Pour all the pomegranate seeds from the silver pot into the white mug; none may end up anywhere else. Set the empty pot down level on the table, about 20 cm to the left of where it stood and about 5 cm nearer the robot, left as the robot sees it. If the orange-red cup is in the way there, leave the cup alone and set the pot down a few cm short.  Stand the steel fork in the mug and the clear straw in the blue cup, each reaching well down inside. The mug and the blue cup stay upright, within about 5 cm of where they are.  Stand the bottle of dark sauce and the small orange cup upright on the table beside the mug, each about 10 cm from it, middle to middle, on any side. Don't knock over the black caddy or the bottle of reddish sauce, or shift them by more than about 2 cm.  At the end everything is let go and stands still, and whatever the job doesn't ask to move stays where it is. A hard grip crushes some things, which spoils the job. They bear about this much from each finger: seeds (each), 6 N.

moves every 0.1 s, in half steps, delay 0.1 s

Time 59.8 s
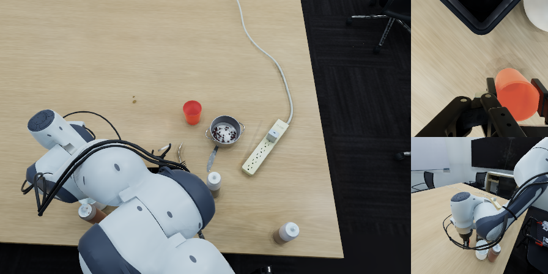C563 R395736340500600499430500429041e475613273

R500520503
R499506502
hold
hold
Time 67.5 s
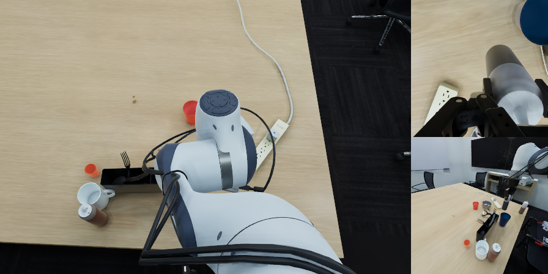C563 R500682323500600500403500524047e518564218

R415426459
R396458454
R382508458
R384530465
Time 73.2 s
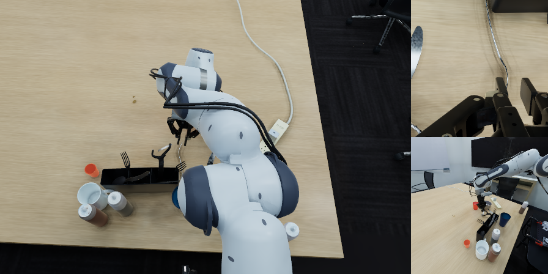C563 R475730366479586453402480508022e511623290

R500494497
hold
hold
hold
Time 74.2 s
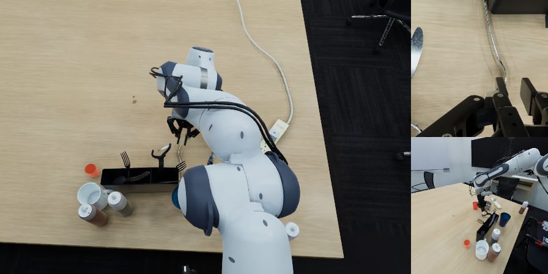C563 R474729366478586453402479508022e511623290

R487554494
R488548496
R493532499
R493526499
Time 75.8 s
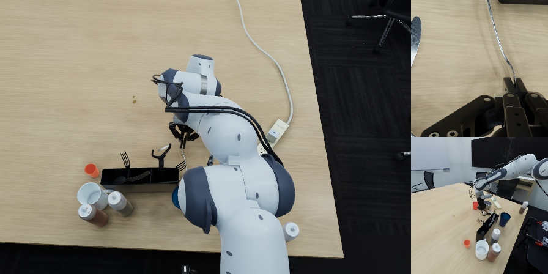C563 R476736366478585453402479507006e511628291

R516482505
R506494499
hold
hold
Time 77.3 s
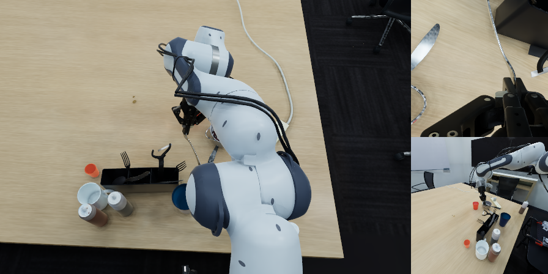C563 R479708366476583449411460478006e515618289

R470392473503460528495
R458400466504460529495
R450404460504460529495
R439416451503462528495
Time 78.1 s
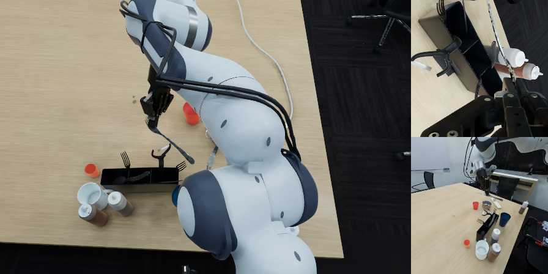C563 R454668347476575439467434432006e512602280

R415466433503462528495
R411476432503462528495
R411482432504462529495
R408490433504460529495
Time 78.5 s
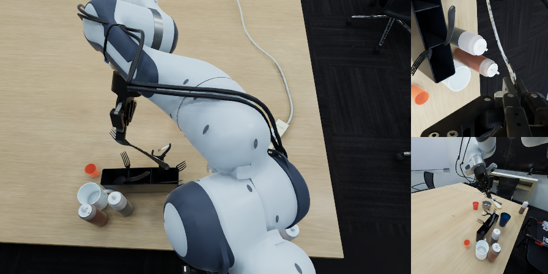C563 R435662332480572434503433426006e507598277

R408496433504462529495
R408504433504462529495
R407510434504462529495
R408520436504460529495
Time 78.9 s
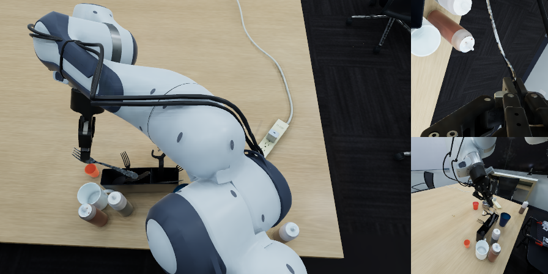C563 R418662320483570431534438429006e502597275

R407526437506460528495
R413540442504462527495
R415548446503462528495
R433576461504462529495
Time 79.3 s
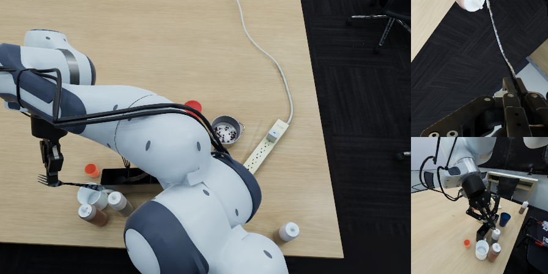C563 R397670304491570429569453445006e492603276

R451592475504462529495
R484596500503474518495
R508590519501486511495
R520574529501496506495
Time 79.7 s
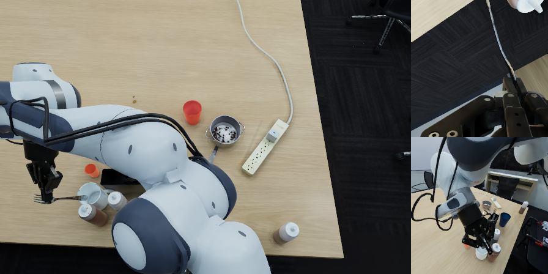C563 R392689302495571429585465459006e487612279

R517564524
R510554516
R507546513
R506532512
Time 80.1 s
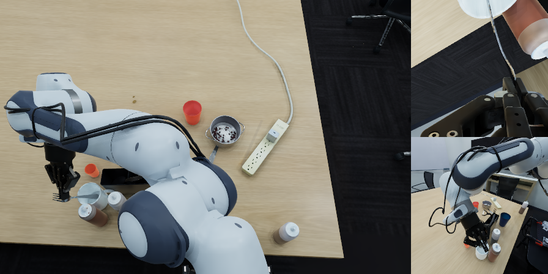C563 R395700306494570429585466459006e487617281

R504522511
R501510506
R499504502
hold
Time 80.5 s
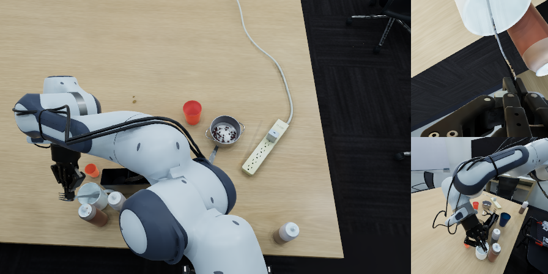C563 R396704307494570429585466459006e487619282

hold
hold
R499500502500500500524
R500502500500498500524
R498500499500498500522
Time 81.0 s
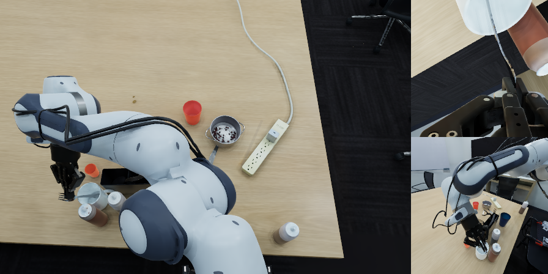C563 R396704307494570429585466459016e486619282

R498500499500500500514
R500476518500500500505
R503454534
R529440557508508491500
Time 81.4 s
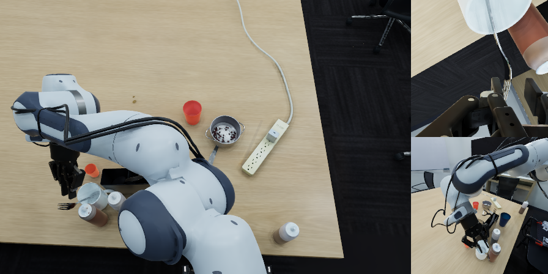C563 R396700311494571429585466459030e486619282

R548448568515514481500
R579464574519518477500
R596476575519520474500
R605492577520520475500
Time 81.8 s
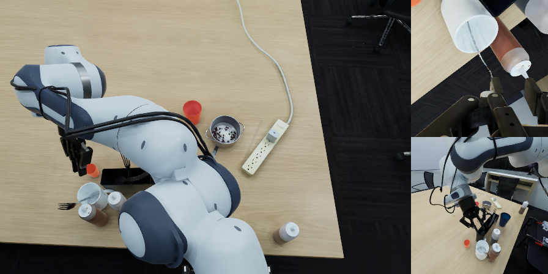C563 R411691327498580440572459444030e489614281

R603496576520520475500
R603498573521520474500
R606502573521520474500
R606508573521520474500
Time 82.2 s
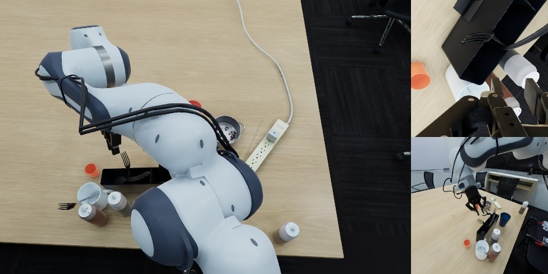C563 R431690342504587451556457429030e495608280

R606508573521520474500
R606510573521520474500
R606510573521520474500
R607514571521520474500
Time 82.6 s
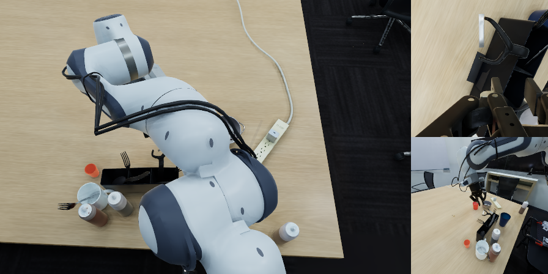C563 R457692360517592465533461414030e499606280

R604516572521520474500
R604520572521520474505
R604522575520520475505
R604528572520518475505
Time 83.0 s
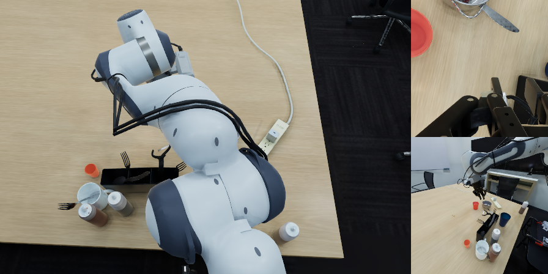C563 R480696375530592476512471405035e501608282

R604530572521520474500
R596536565521520474500
R590540563519518477500
R578546553518516478500
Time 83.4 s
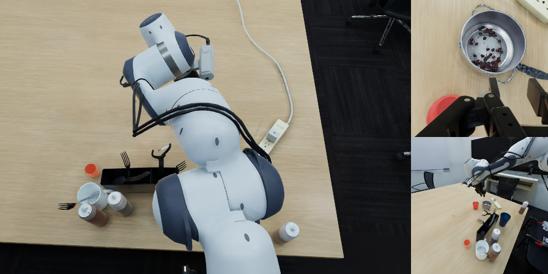C563 R501703389544588484494485401036e502617286

R567548547515514481500
R546550532513512484500
R535552523511510486500
R521546512509508489500
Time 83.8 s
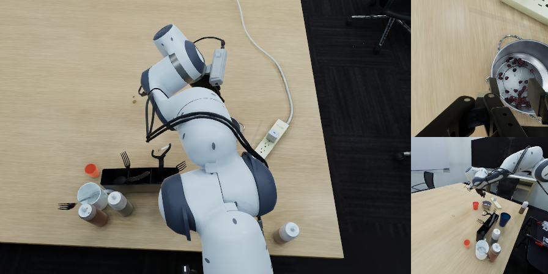C563 R513714396553584488483497402036e502629290

R512540504506506492500
R504520501
R502506501
hold
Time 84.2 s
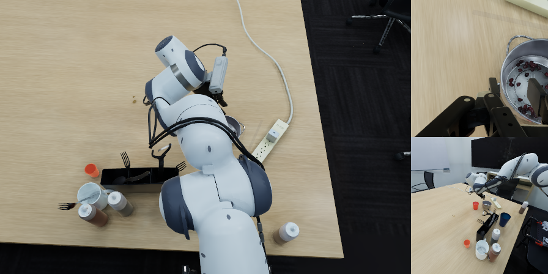C563 R514719396556582489480500402036e502633291

hold
hold
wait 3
R507524498
R515548497
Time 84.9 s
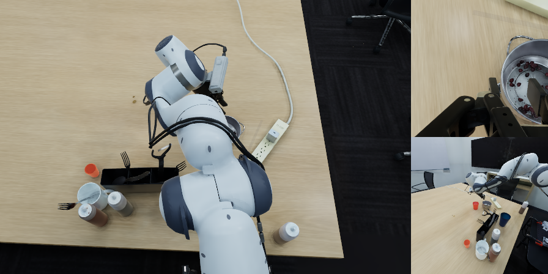C563 R515720396556582488480500402036e502634291

R521564499
R522558502
R514542501
R512534502
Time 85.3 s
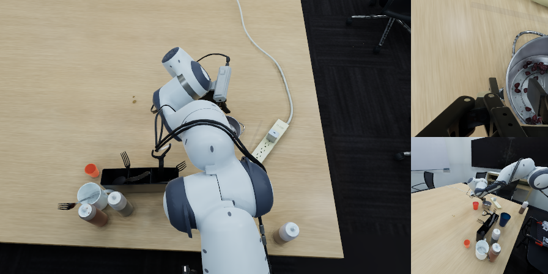C563 R519732395556582488480499402036e503638291

R509526502
R506518502
R503508503501500498465
R502502501501500498465
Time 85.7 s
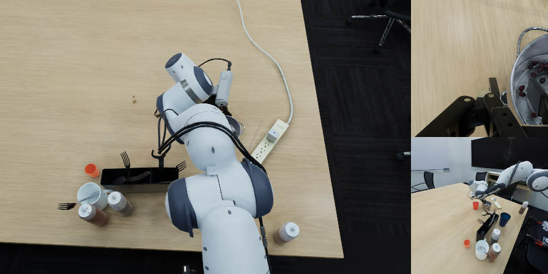C563 R520735395556582488480500402034e504640292

R500500503500500500467
R499498502500500500477
R500500500500500500486
R500502500500500500492
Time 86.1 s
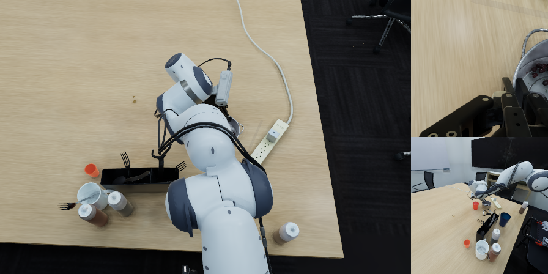C563 R520735395556582489480500402009e504640292

R500490500500500500492
R500478500500500500492
R500460500
R501448498
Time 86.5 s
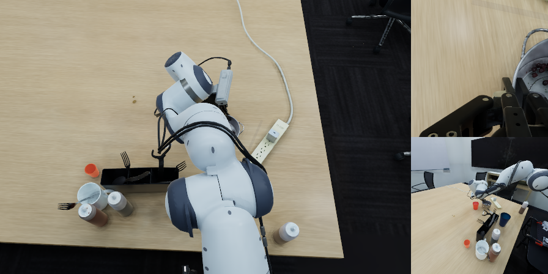C563 R520732396556582489480500402009e504638291

R500448497
R500454497
R498474499
R498492499
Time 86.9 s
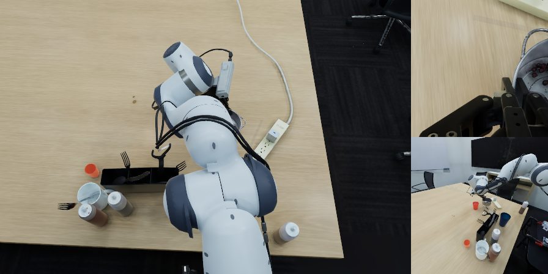C563 R520723396556582489480500402009e504632291

hold
hold
R500496500
hold
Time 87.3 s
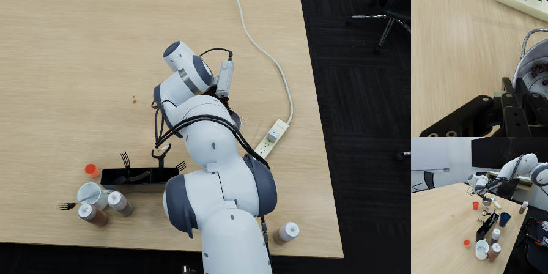C563 R520723396556582489480500402009e504632291

hold
hold
hold
R500476500503500503492
R497452500506502505492
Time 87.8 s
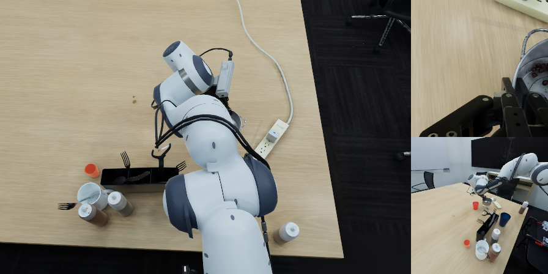C563 R520722396556582489481500402009e504627290

R491418495514504509492
R485408490516504513492
R468400476519504515492
R454394468520506516492
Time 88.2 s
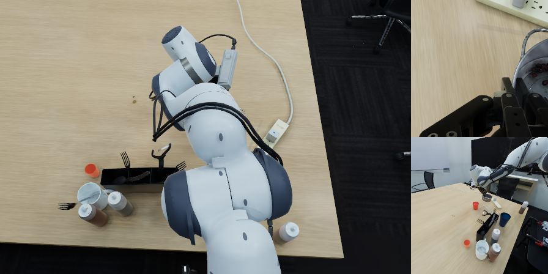C563 R516703395549587497477510403009e506610283

R427406456523506516492
R414420448521508515492
R400444442521508515492
R396454441523506516492
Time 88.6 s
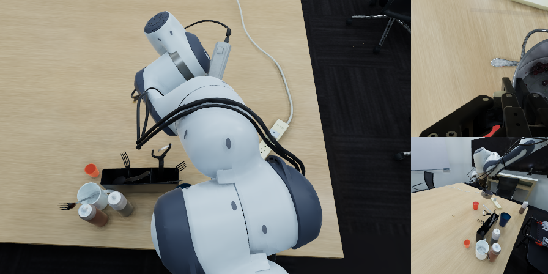C563 R499684385539592509470522407008e506589269

R391470437523506516492
R391480434523506516492
R387490439523506516492
R387496439524506515492
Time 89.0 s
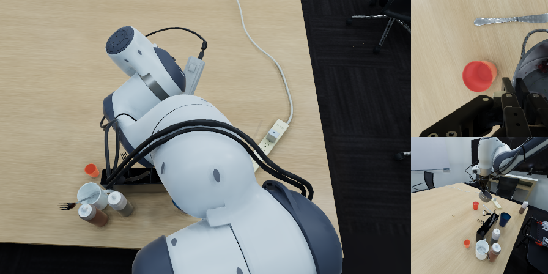C563 R474679373528593524463533413008e504578255

R388502438521508515492
R388506438523508516492
R390510442523506516492
R389516440524506515492
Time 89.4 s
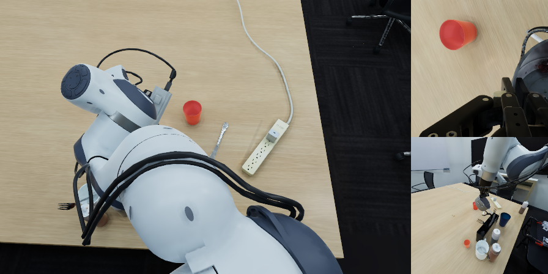C563 R453679361520591536455541420008e502574247

R389522440524508515492
R389522443524508515492
R398526448521506515492
R403528455520506514492
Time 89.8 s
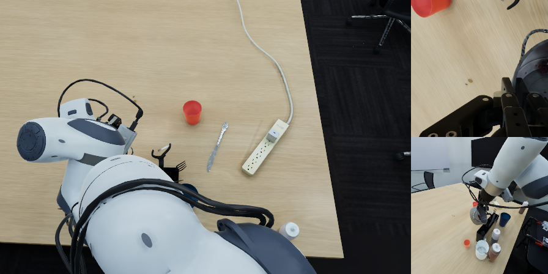C563 R427684346511585551446548431008e496574244

R416532460518506512492
R424532467517506511492
R442532476515504510492
R451532484514504509492
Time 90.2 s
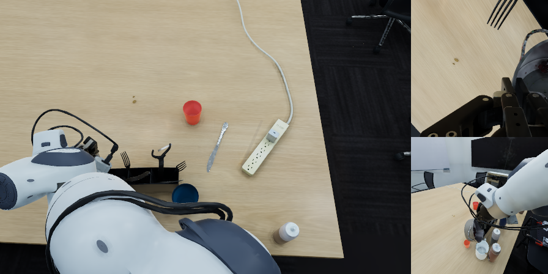C563 R412690338507580559440550438008e490576244

R471534492511502506492
R483534499507502503492
R496518505
R496504505
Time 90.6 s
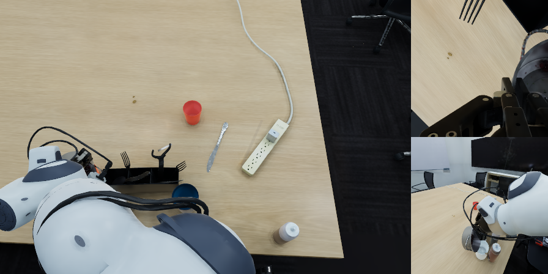C563 R407698336505577564437552443008e485579246

R497494503
hold
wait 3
R501496496509500505492
R503492490518500510492
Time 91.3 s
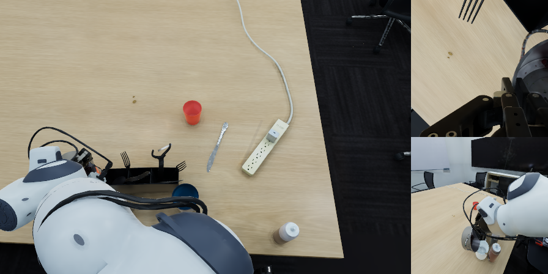C563 R407697337505576565436552443008e485579245

R510492482526498513492
R514492480529500516492
R512492482529500516492
R509494479527500514492
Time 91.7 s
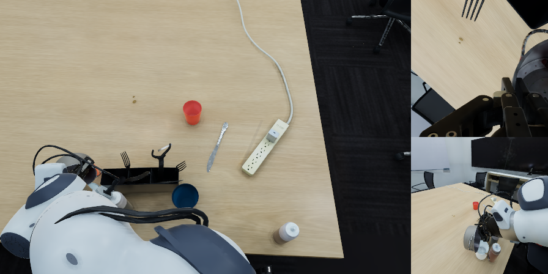C563 R409695333498564577431555453008e486577242

R508494484524500512492
R510494485524500512492
R509494486520500511492
R507494485518500510492
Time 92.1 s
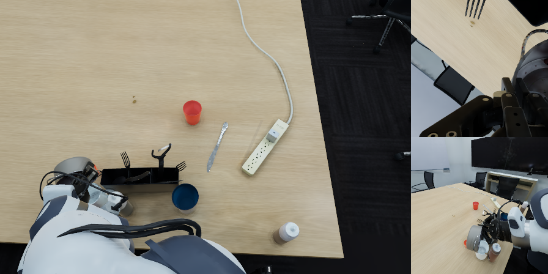C563 R410694329493548588426556463008e485576238

R507492488516500508492
R506492489516500508492
R506492487515498510492
R504492488515498510492
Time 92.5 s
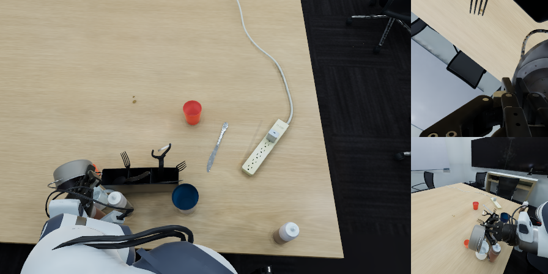C563 R412693327490537592423556469008e484576237

R506494489515500507492
R506494489515500507492
R503494490514500509492
R505492491514500509492
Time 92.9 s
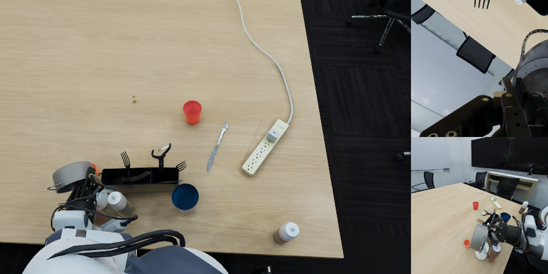C563 R413691325488527596420554475008e483576235

R503490490515500507492
R503490487515498507492
R506494487514500509492
R506492489514500509492
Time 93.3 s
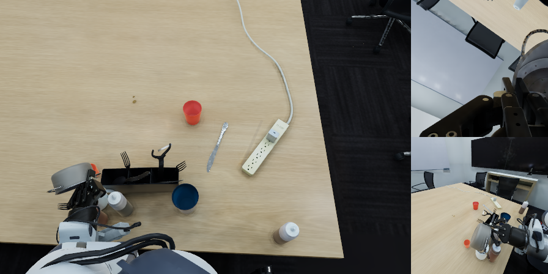C563 R414689323487517598417552480008e481577235

R503496490515500507492
R503500490515498507492
R503502493511500506492
R501500496506500505492
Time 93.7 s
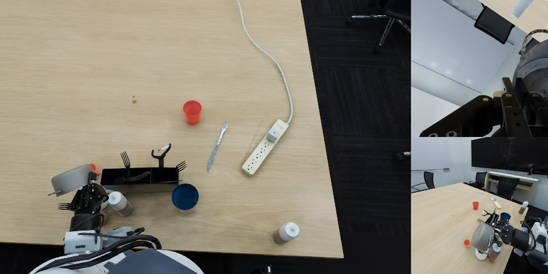C563 R415689321486507599415550485008e479578235

hold
hold
hold
hold
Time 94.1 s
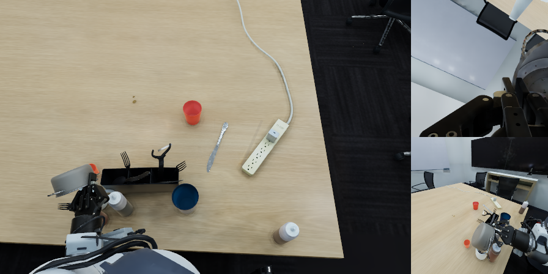C563 R415688321487506599414549485008e478579235

hold
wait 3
R495504509489500494492
R492506516479500488492
R484512529464500481492
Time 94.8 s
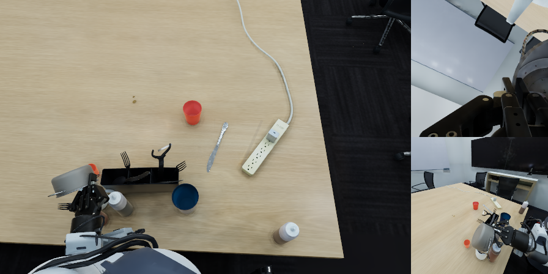C563 R414690322487513598416551482008e480578236

R482518535456500477492
R480524538452500477492
R478518539453500475492
R479514535453500475492
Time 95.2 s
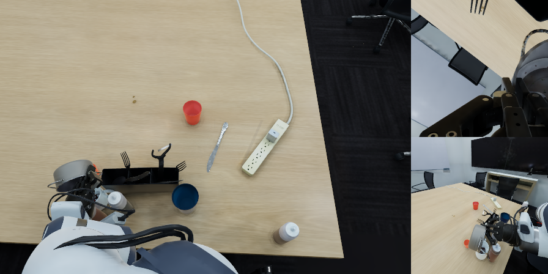C563 R411694329492546588426556464008e485576238

R479512532453500475492
R495490532463506488492
R510464532474512500492
R549454532478518505492
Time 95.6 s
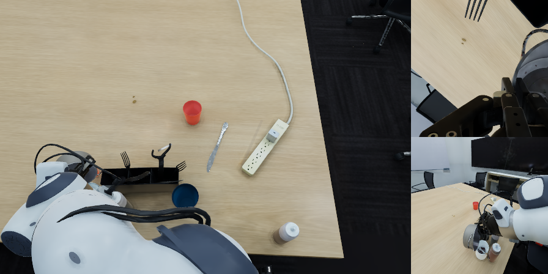C563 R410693336500566575429553453008e487577242

R574464532471522507492
R599476537462526508492
R609478537460528511492
R614482531458530510492
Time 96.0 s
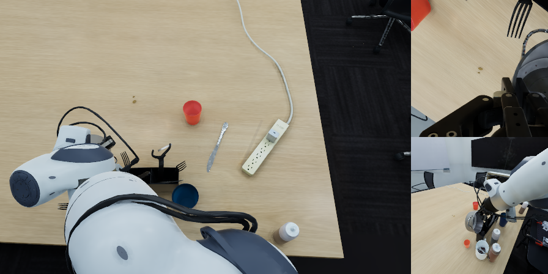C563 R430686345510583554416536459008e497573241

R614486528460528511492
R615494524458528510492
R613494525460530511492
R615500524460530511492
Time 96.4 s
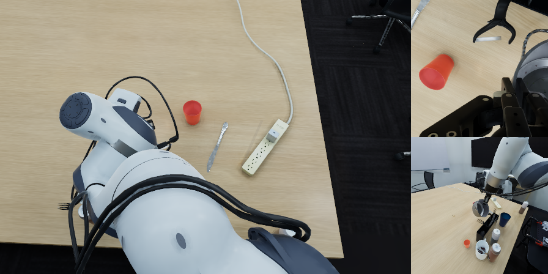C563 R456685350513596525406519472008e504572243

R613506522461530512492
R614520521461530510492
R614524521461530510492
R603536519463528511492
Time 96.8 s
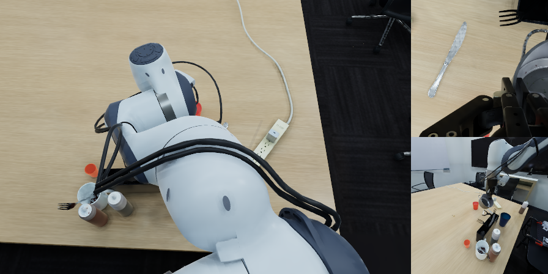C563 R478688353509600497401508489008e508575251

R596544519464528512492
R575558515468524510492
R558562514471522507492
R535572511472522506492
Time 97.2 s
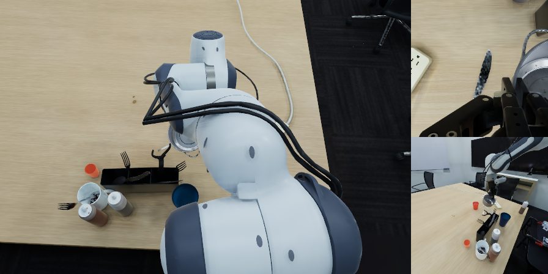C563 R499701355497595469401500511008e512587268

R525580510471524507492
R504596514470526509492
R491604514467528509492
R477586512472522509492
